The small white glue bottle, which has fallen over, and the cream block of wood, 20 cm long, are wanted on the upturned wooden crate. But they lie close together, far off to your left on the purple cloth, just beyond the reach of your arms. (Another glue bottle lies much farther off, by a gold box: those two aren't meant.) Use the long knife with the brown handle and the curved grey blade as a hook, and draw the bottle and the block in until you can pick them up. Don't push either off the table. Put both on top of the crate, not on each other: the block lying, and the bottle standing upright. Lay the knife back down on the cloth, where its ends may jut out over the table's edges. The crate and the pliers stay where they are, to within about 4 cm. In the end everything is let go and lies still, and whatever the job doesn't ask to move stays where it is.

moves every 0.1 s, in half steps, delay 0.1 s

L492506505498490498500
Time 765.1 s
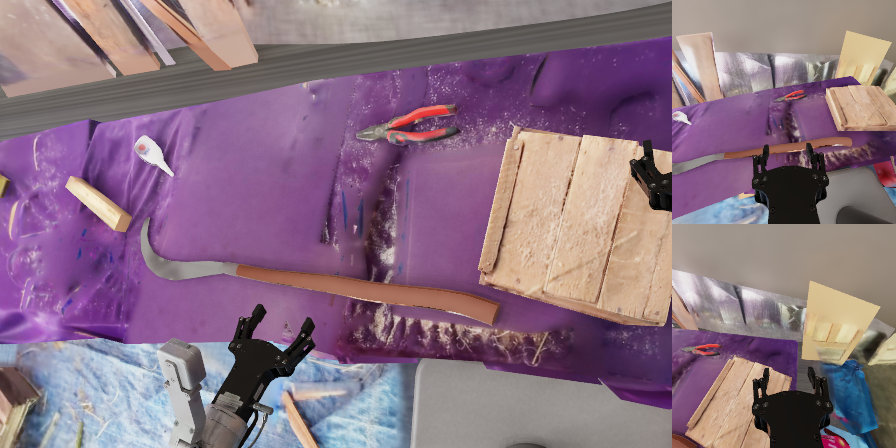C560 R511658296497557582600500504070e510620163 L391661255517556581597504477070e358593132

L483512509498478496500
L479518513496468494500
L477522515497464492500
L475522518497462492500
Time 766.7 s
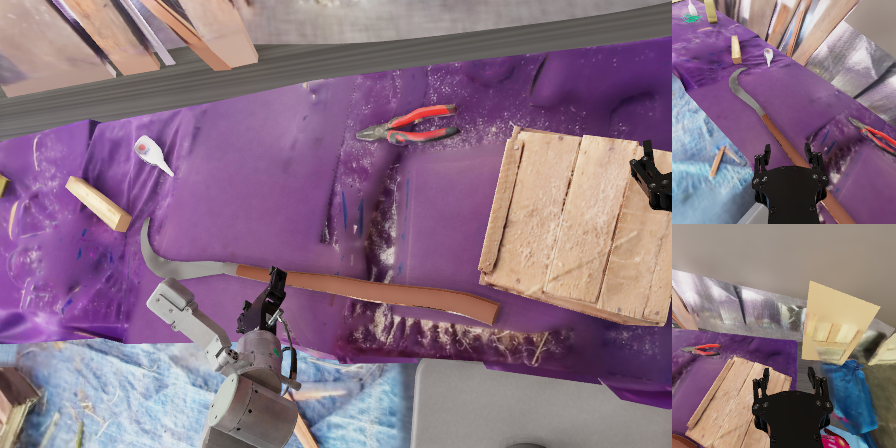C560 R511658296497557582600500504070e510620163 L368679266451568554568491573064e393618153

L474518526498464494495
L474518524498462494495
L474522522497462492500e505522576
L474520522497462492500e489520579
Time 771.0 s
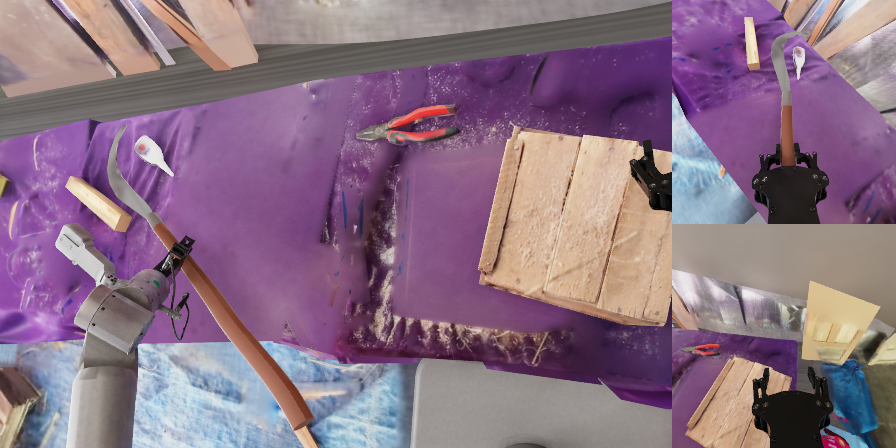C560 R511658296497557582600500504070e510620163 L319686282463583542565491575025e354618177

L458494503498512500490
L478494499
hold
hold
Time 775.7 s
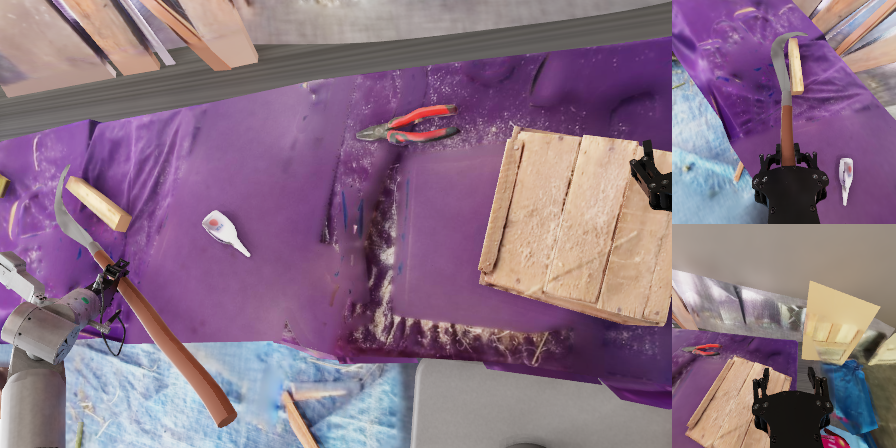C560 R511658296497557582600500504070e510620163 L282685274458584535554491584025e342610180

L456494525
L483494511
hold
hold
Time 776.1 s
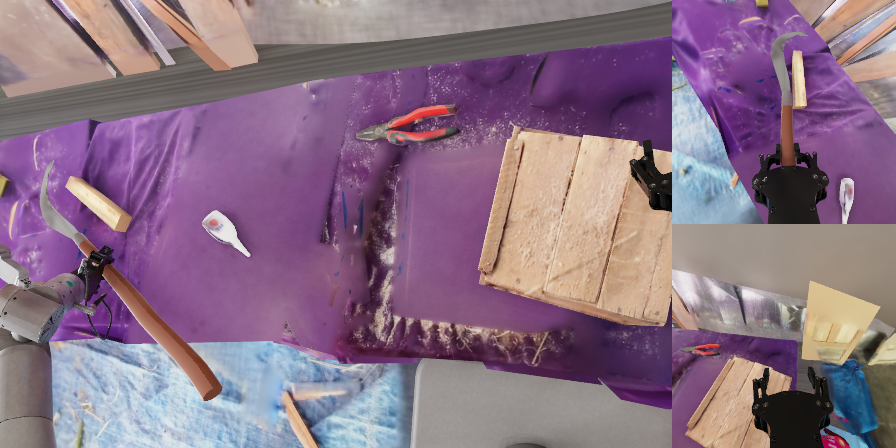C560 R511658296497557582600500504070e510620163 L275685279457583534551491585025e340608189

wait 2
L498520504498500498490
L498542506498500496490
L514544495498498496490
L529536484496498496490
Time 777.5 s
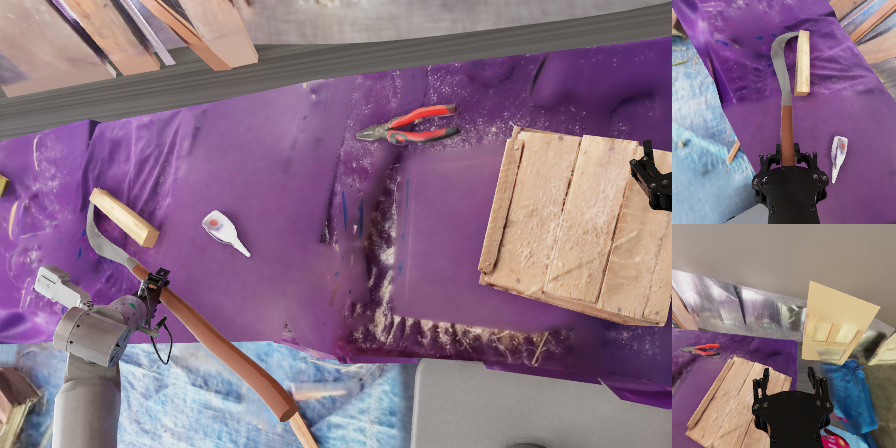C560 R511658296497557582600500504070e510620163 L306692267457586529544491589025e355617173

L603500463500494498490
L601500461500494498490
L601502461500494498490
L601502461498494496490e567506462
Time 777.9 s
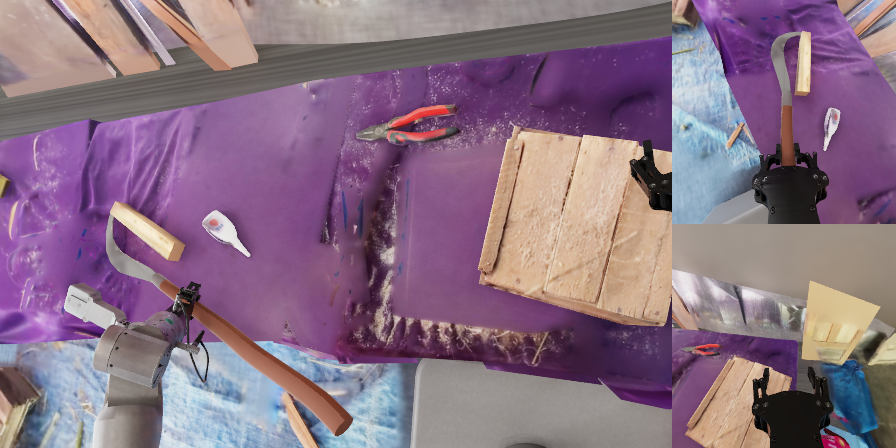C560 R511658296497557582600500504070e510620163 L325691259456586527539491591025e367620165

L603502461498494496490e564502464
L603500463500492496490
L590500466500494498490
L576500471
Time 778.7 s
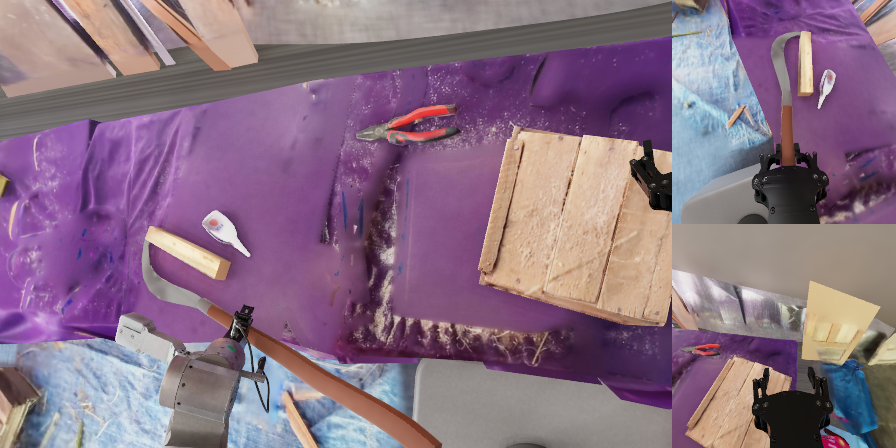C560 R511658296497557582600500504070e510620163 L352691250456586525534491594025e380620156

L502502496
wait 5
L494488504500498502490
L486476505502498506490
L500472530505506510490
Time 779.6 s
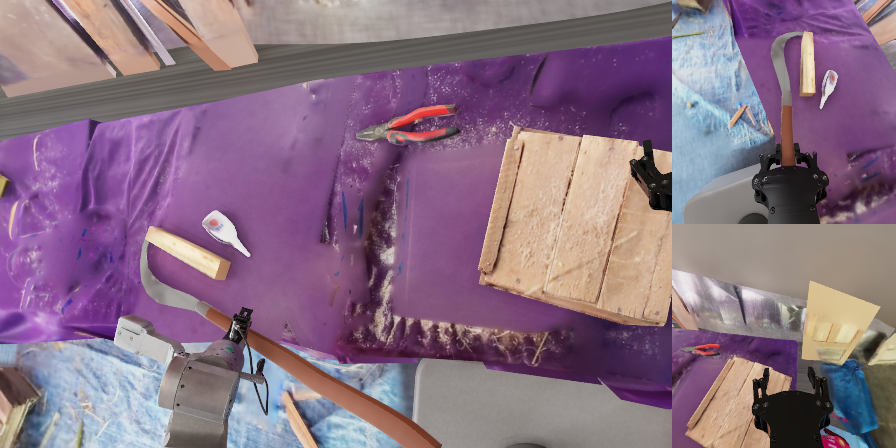C560 R511658296497557582600500504070e510620163 L351690249455586524533492594025e380620156

L517472547507512513490
L554494566505518508490
L571512573504522506490e499518548
L583520576504524504490e502518554
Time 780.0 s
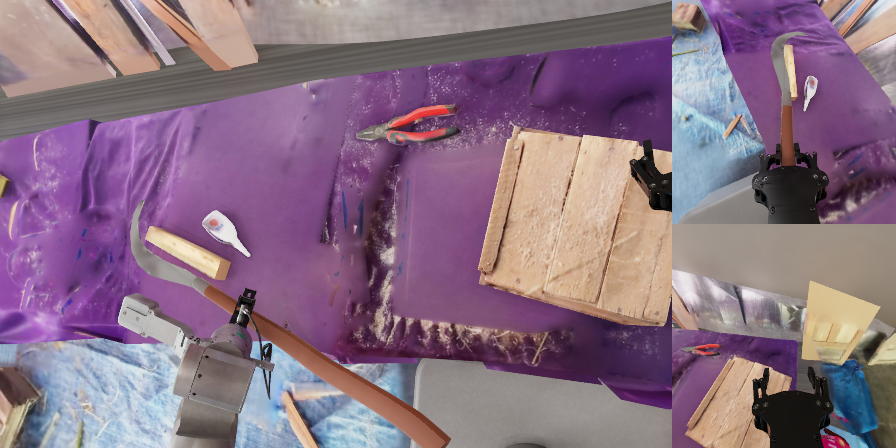C560 R511658296497557582600500504070e510620163 L357687258451582531542491590025e380621160

L579518577506524504490
L581518578504522504490
L583518576504522504490
L575532571506522504490
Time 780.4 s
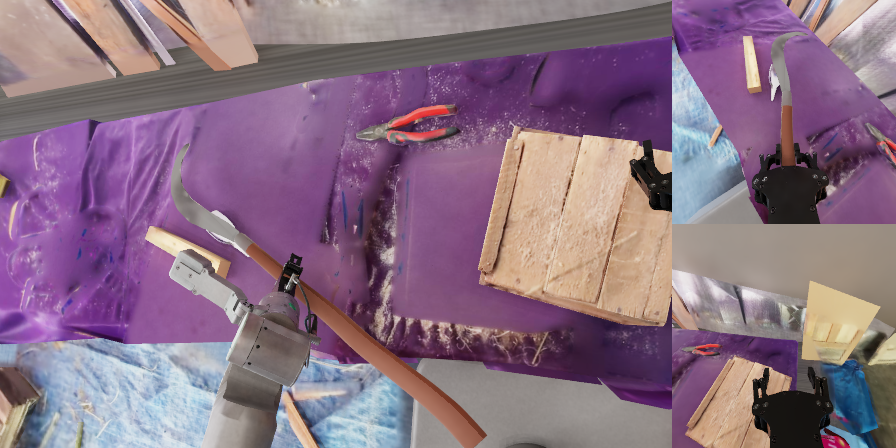C560 R511658296497557582600500504070e510620163 L373691273454579540557491582025e382625171

L564546560504520506490
L536560532502512504490
L515566515502506502490e490502537
L498552502e482500529
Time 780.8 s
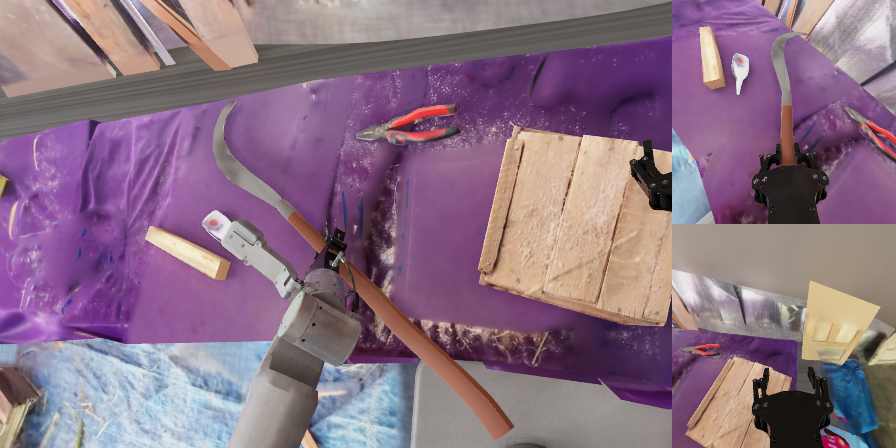C560 R511658296497557582600500504070e510620163 L384702282458577548566490575025e385626180

L496528506
L499508508502502502521
L500502504502500500521
L500500504500500500518
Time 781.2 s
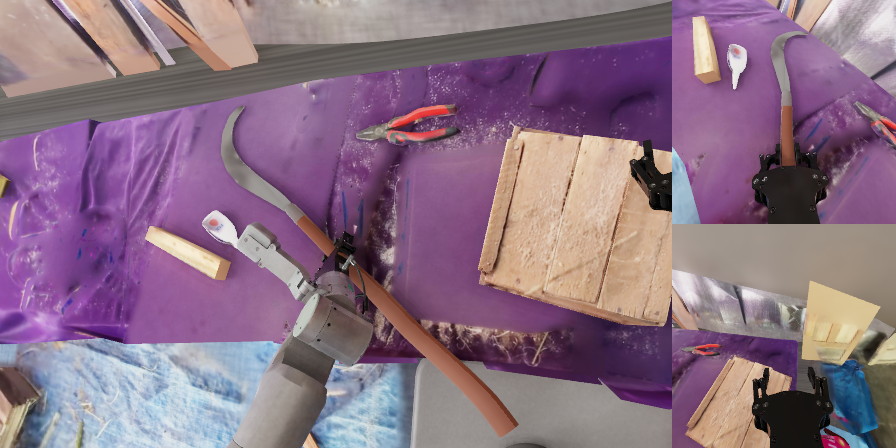C560 R511658296497557582600500504070e510620163 L384707282457576548566491574034e383626183

hold
hold
hold
hold
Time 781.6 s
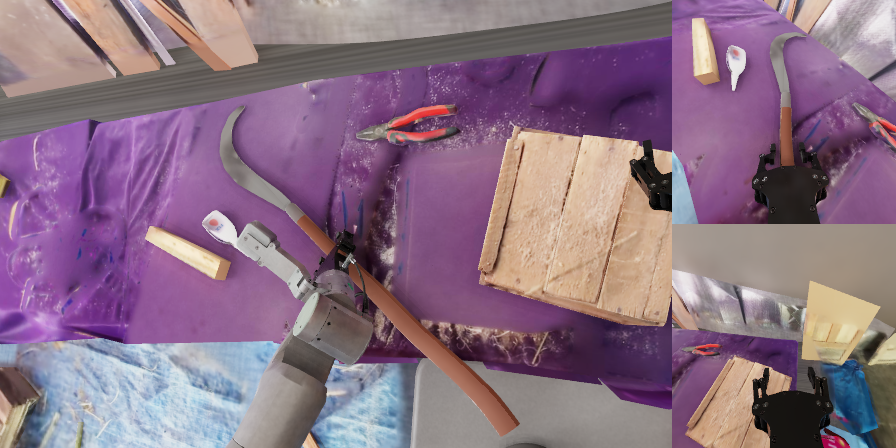C560 R511658296497557582600500504070e510620163 L384707283457576548566491574045e383626183

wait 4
L498470502
L496442504
L471424508502498498507
L448424505498496498507
L415450506496492498506
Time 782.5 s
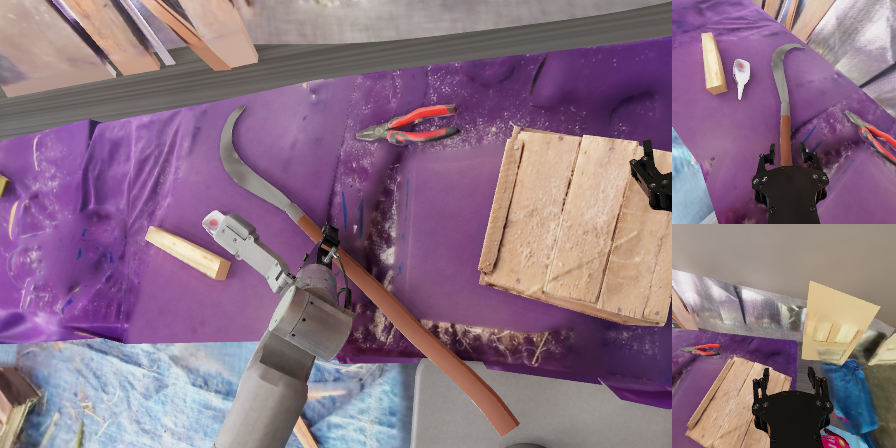C560 R511658296497557582600500504070e510620163 L380696284457577547566491575049e380626182

L397480507494490494500
L384496502492488495500
L383496504492488497500
L387498507492490495500
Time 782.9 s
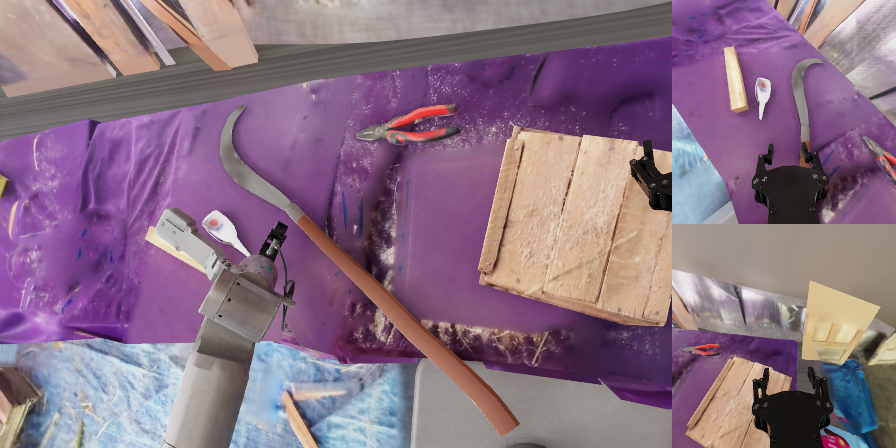C560 R511658296497557582600500504070e510620163 L360692284458582539560493580053e372625182

L385496510494488496500e479496521
L383498508494488496500e482496527
L389500507492488493500
L385498504492488495505
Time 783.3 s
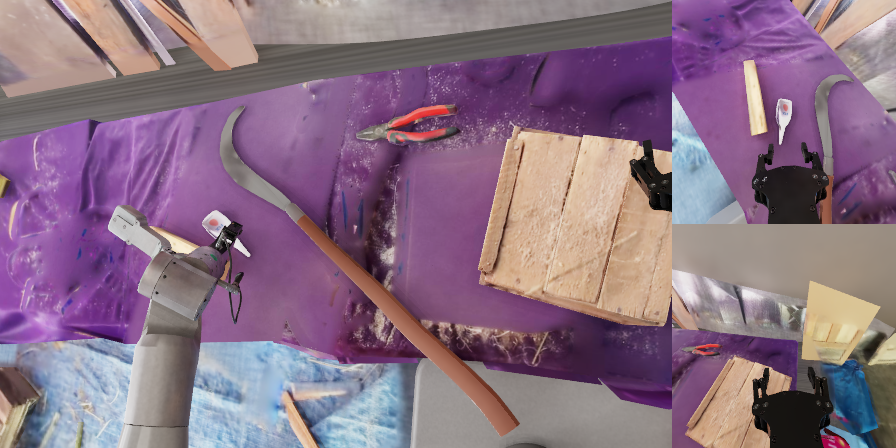C560 R511658296497557582600500504070e510620163 L338693285459586531554495584053e367623187

L385496508492488495505
L385496506492488495505
L387496509492488495500
L403498508494490496500
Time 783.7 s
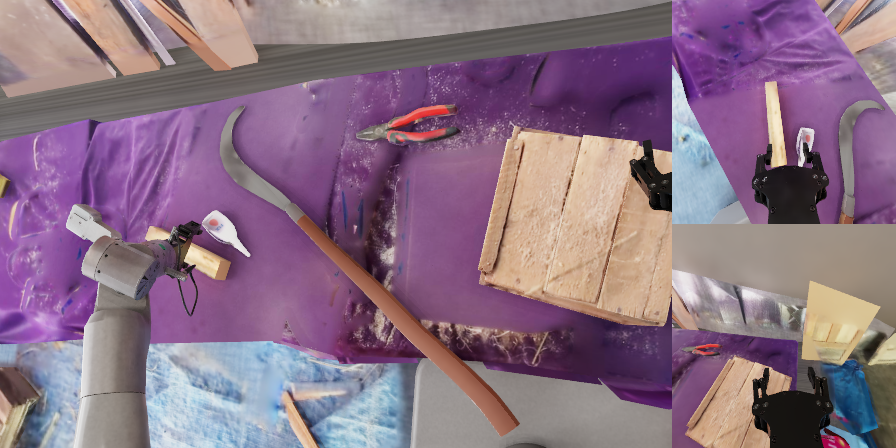C560 R511658296497557582600500504070e510620163 L316693286461589522547499588058e359620195

L419496507496492496500
L456496503
L484496503
hold
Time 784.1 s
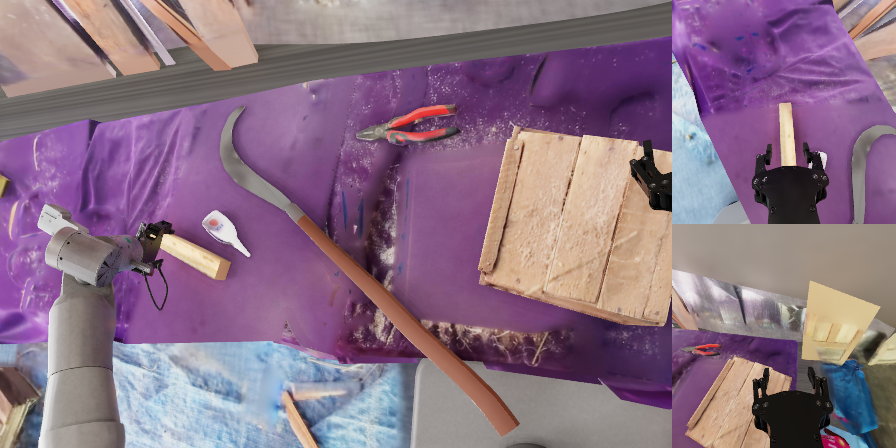C560 R511658296497557582600500504070e510620163 L303692287462591518542500591059e353616202

hold
hold
L502524500500498502500
L504548500
L506554498
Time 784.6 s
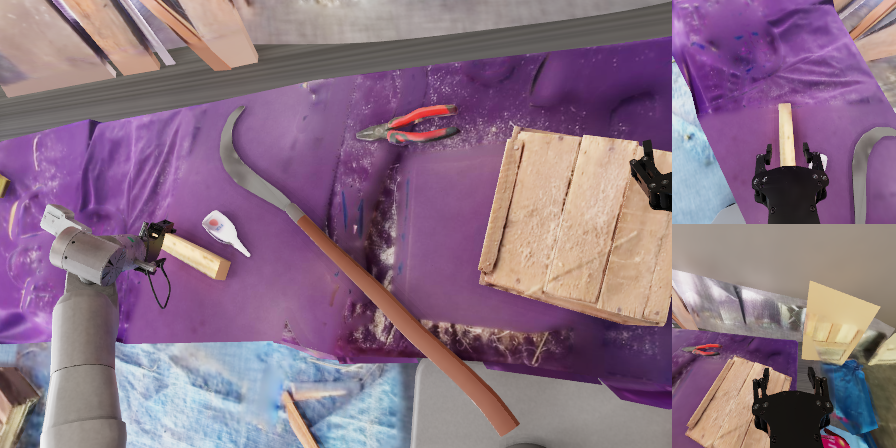C560 R511658296497557582600500504070e510620163 L303695287461590518542500591059e354615204

L504546498498498500500
L500536500
L502532500
L500526500
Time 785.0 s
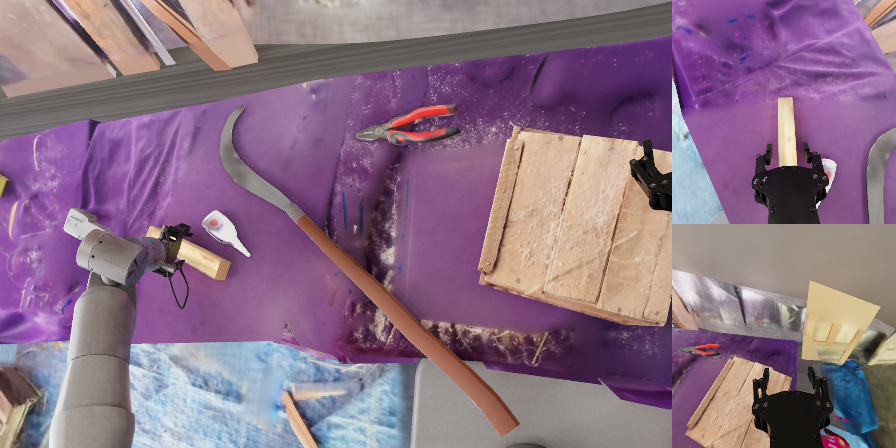C560 R511658296497557582600500504070e510620163 L303704287461591517541500591059e355615207

L500524500
L500512500500500500460
L500502500500500500460
L500500500500500500460
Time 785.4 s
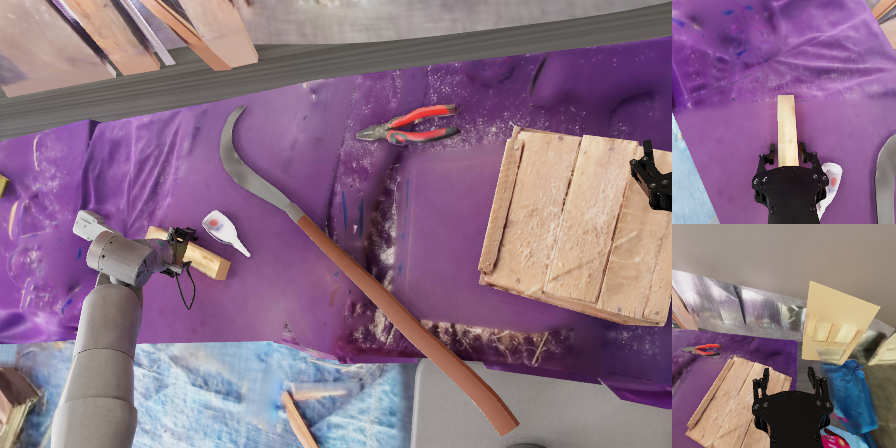C560 R511658296497557582600500504070e510620163 L303708287461591517541500591040e355614209

L500500500500500500468
L500500500500500500468
L500500500500500500468
hold
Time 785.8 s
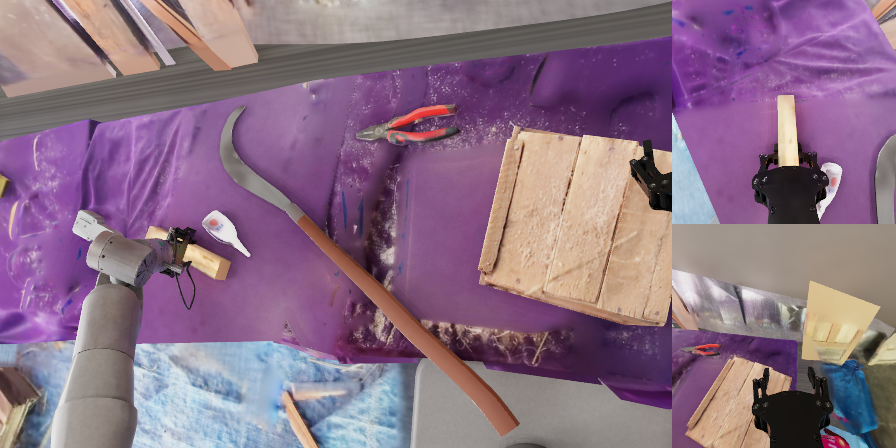C560 R511658296497557582600500504070e510620163 L303708287461591517541500591033e356615209

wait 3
L508468501
L516438499
L524410502
L534396496502504500490
L564408500502512500490
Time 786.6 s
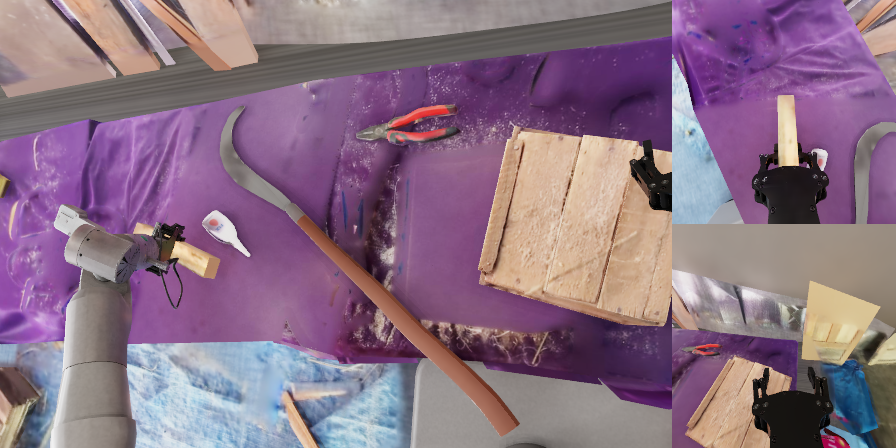C560 R511658296497557582600500504070e510620163 L308694287462591516541501591033e356617203

L588430500502518500490
L612466499502524498490
L616486498502528500490e549524461
L623500492500528500490e555524464
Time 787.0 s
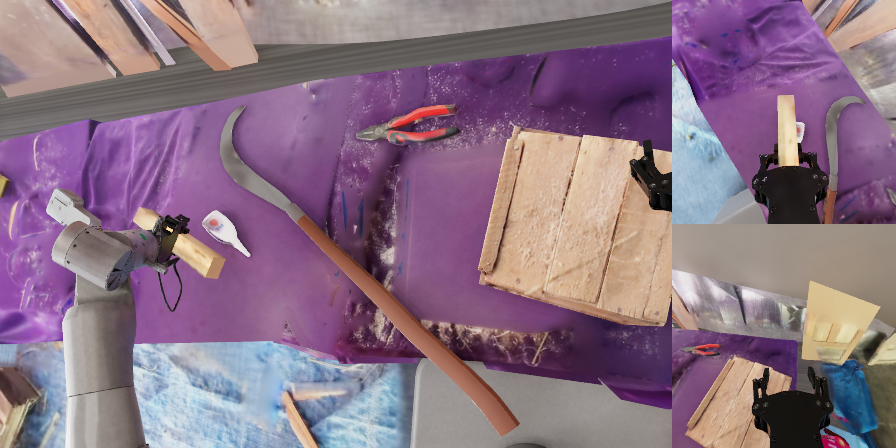C560 R511658296497557582600500504070e510620163 L326681287464591523553500585033e362621195

L627502494500528498490
L625502496500528498490
L623502496500528500490
L621502494500530500490
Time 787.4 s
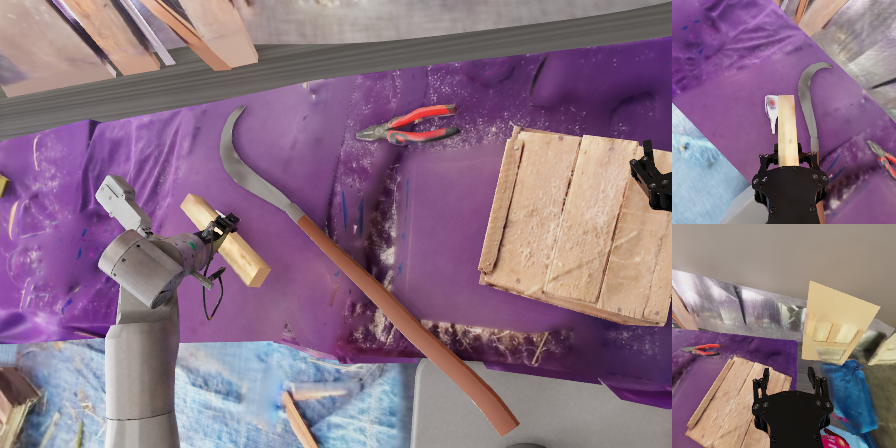C560 R511658296497557582600500504070e510620163 L351681287470591530569499572033e371624189

L623500494500530498490e549510479
L623500494500528498490e553510483
L631502495500528496490
L625502496500528500490
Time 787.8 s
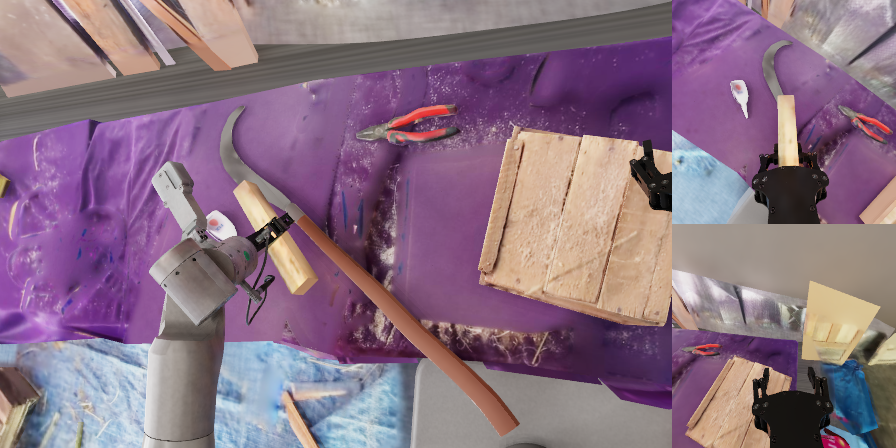C560 R511658296497557582600500504070e510620163 L376681286477591536582499557033e378626186

L623500496500528500490
L624500498502530498490
L622498498502530498490
L623500496500528498490
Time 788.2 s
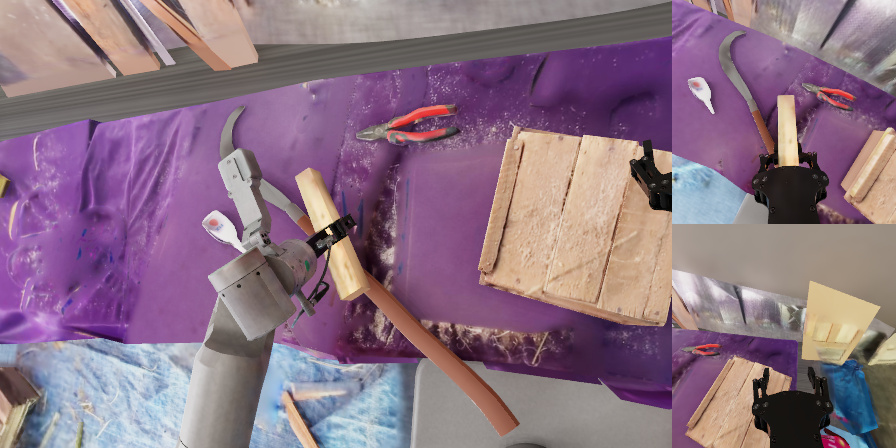C560 R511658296497557582600500504070e510620163 L400681286485590540592498539033e384626186

L624498498500528500490
L624498500502530500490
L624498500502530498490
L622498498500528500490
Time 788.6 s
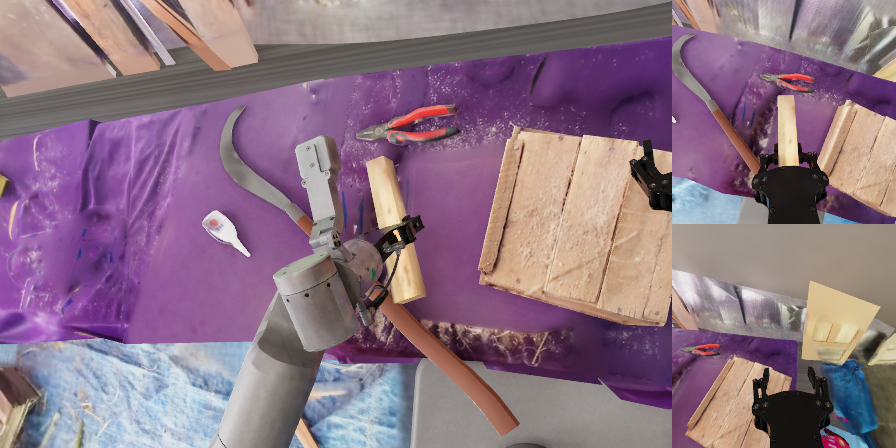C560 R511658296497557582600500504070e510620163 L425681285494590543598497519033e390626190

L624496500500528500490
L626496500502530498490e529492548
L622496500502530498490e527488554
L618498500502528500490
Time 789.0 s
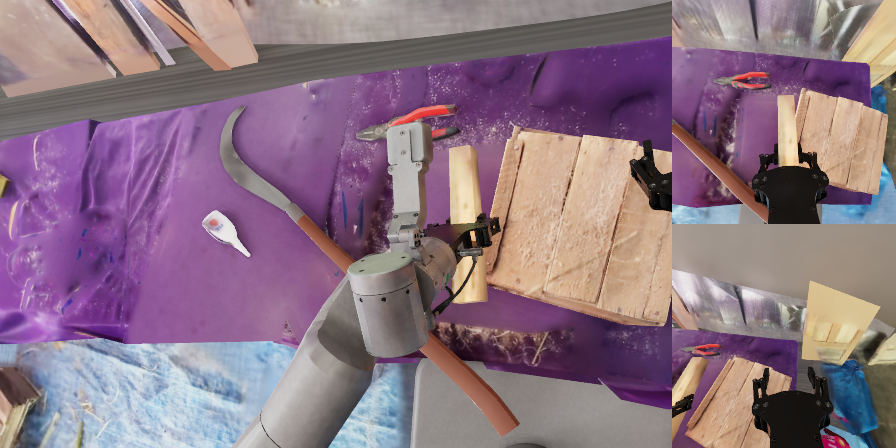C560 R511658296497557582600500504070e510620163 L451681285504590543600496498033e397625198

L622496502502528500490
L620500500502528500490
L618502502502526500490e531464584
L582532501502518502490e515464583
